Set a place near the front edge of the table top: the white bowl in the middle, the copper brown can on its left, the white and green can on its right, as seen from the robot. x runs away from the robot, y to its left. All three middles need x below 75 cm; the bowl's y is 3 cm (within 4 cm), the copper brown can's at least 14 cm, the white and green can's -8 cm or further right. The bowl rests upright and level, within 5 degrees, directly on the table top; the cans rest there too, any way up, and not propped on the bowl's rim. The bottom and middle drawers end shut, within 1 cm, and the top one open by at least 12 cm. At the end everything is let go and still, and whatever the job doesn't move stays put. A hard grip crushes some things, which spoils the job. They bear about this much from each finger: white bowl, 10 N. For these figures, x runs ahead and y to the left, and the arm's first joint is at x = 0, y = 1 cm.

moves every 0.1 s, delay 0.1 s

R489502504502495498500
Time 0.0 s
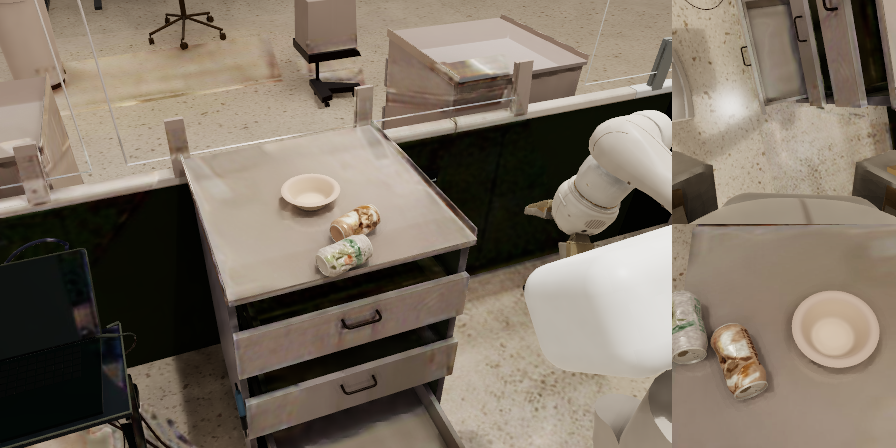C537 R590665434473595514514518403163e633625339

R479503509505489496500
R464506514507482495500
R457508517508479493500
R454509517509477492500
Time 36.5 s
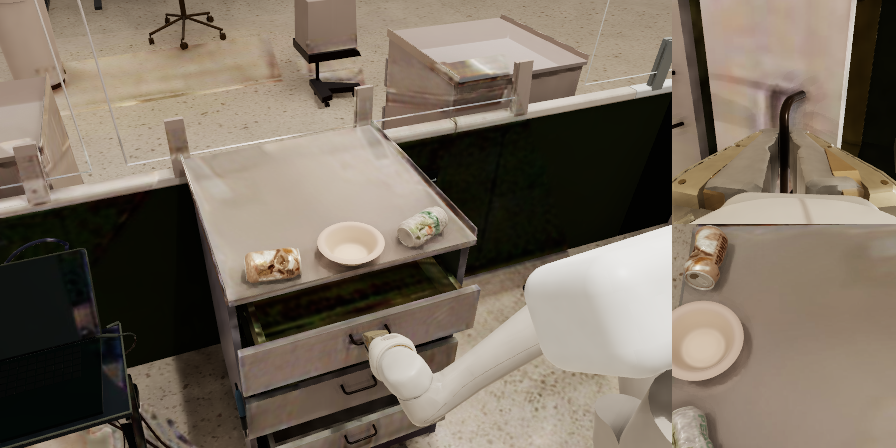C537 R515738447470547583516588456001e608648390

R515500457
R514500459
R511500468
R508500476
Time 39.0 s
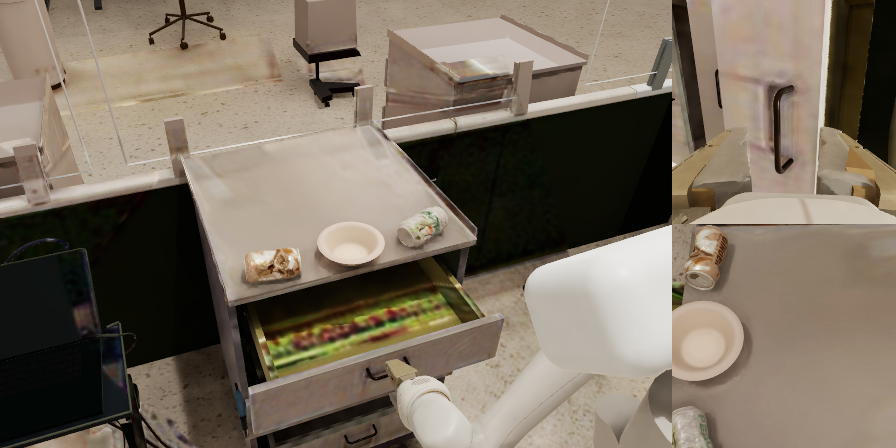C537 R525728418469548582516588455049e616637369

R503485498e506490477
R502494500
hold
hold
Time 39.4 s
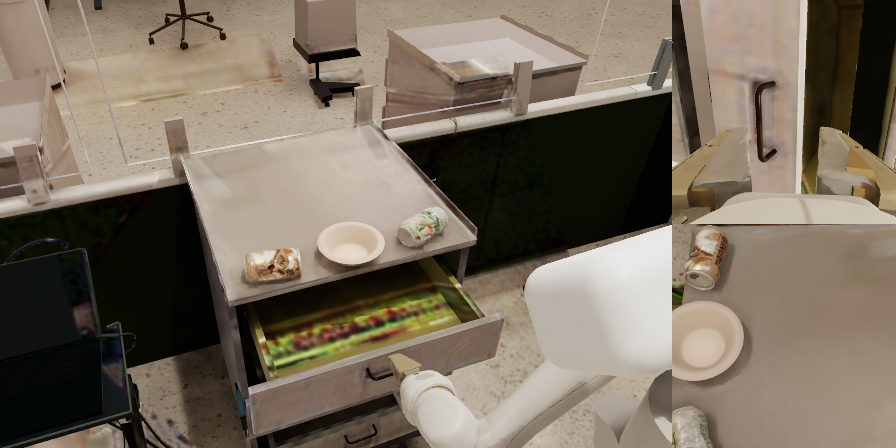C537 R526725418470547583516588455049e618634362

hold
hold
hold
hold
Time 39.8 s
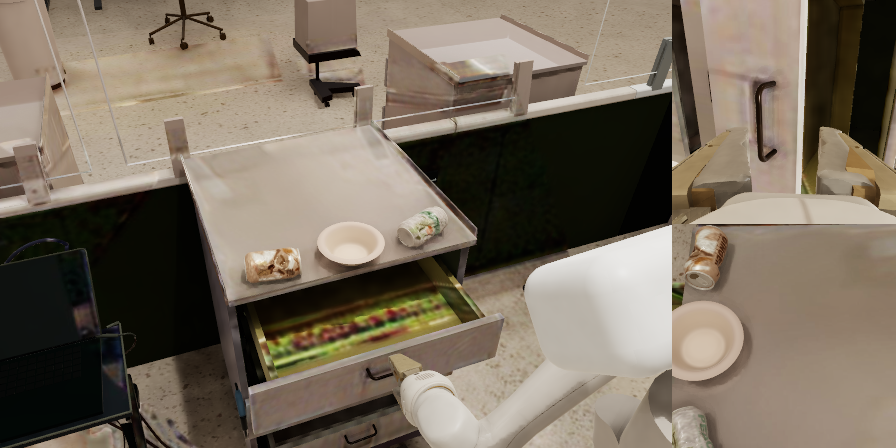C537 R526725418470547583516588456049e618634362

hold
hold
hold
hold
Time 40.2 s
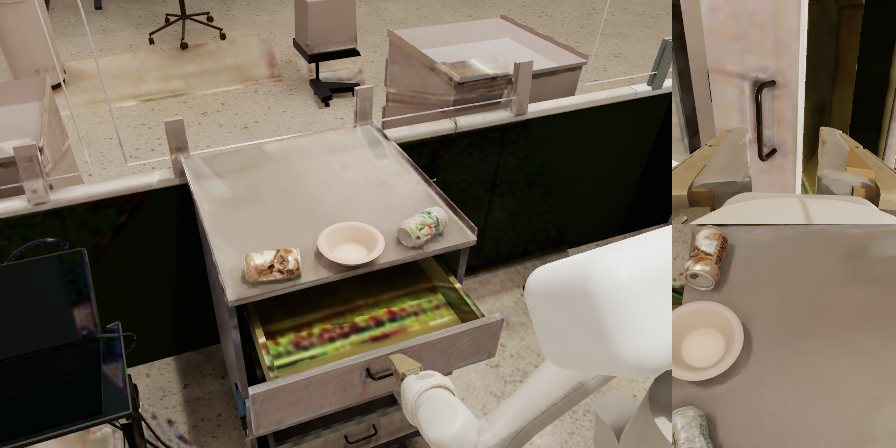C537 R526725418470547583516588456049e618634362

hold
hold
hold
hold
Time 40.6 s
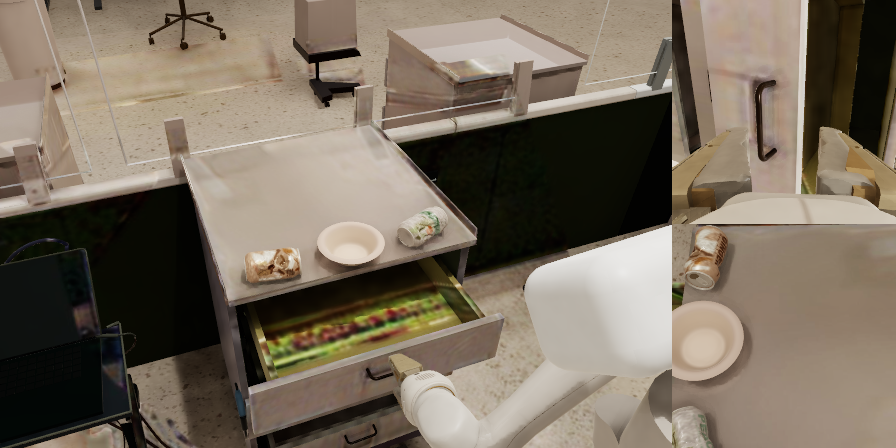C537 R526725418470547583516588456049e618634362

done
